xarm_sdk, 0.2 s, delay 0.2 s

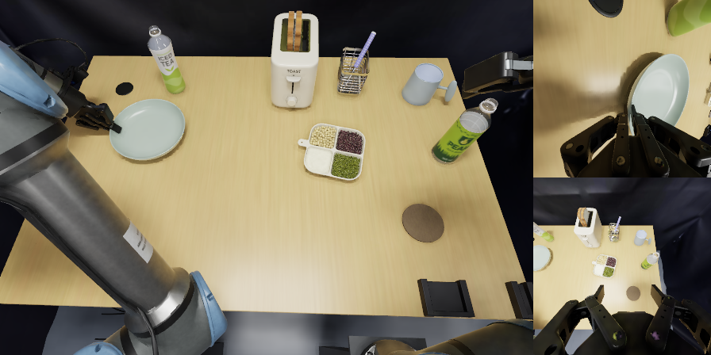R 379 -310 422, 48 -1 -88, 0 -100 1, 87. L 601 464 23, 0 -50 -87, 0 -87 50, 8. Camera 74 -8 740, 46 3 -89, 3 -100 -2
right.set_servo_cartesian([378.9, -310.5, 421.6, 179.4, -28.7, 0.3])
right.set_gripper_position(848)
left.set_servo_cartesian([601.3, 463.9, 23.1, 150.0, 0.0, -0.3])
left.set_gripper_position(80)

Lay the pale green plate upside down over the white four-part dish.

left.set_servo_cartesian([601.8, 464.7, 42.8, 150.0, -0.2, -0.3])
left.set_gripper_position(4)
